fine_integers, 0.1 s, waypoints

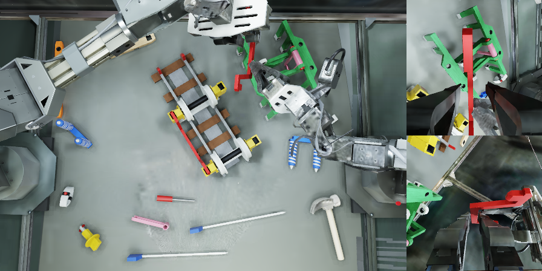R 221 -111 205, 80 53 -28, -5 52 85, 12. L 265 -94 230, 6 -54 -84, -15 -83 53, 26. Camera -4 0 845, 13 -1 -99, 1 -100 1
22074,-11148,20451,5046,19564,11327,1154,26470,-9440,23041,25642,-1664,1306,2558

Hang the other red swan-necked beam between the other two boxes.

22070,-11164,20478,5029,19559,11340,0,26490,-10394,20839,25697,-1733,1229,2606
